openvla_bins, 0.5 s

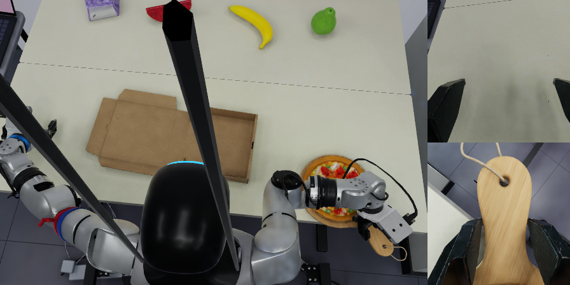R 382 216 906, 29 74 61, -84 50 -21, 41. L -457 -58 979, 0 -55 84, 99 13 8, 82. Camera 927, 0 -40 -91

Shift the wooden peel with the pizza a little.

121 132 126 127 134 143 0 128 128 128 128 128 128 255
